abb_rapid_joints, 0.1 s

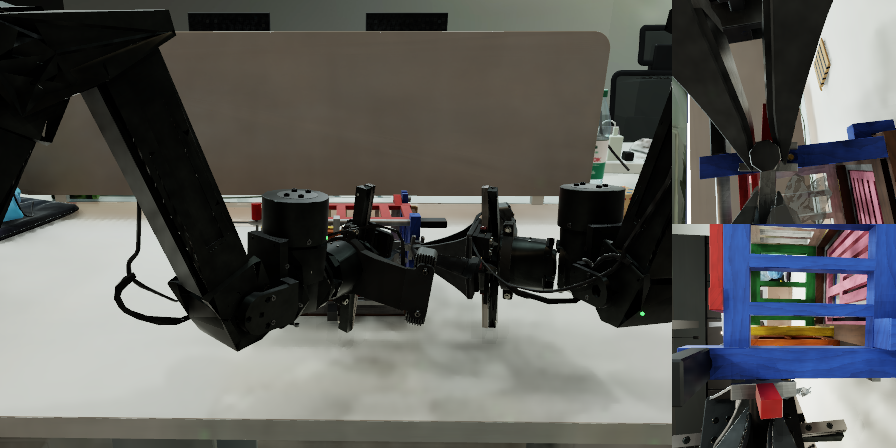R joints 10 114 39 69 -56 80, 389 -89 96, 40 91 -7, 2 -9 -100, 11. L joints -43 120 51 65 -4 97, 402 -54 99, 77 -64 -8, 0 13 -99, 8. Camera -228 17 343, 95 0 -32, 0 -100 0
T_ROB_R: MoveAbsJ [10.1,113.8,38.7,69.1,-55.8,80.1], vmax, fine, tool0;
T_ROB_R: g_MoveTo 11.4;
T_ROB_L: MoveAbsJ [-43.3,119.7,50.8,65.4,-3.9,96.7], vmax, fine, tool0;
T_ROB_L: g_MoveTo 7.8;

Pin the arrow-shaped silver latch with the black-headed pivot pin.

T_ROB_R: MoveAbsJ [9.9,114.1,39.4,68.9,-56.9,79.9], vmax, fine, tool0;
T_ROB_R: g_MoveTo 0.0;
T_ROB_L: MoveAbsJ [-43.5,119.8,50.8,65.5,-4.9,96.7], vmax, fine, tool0;
T_ROB_L: g_MoveTo 0.0;
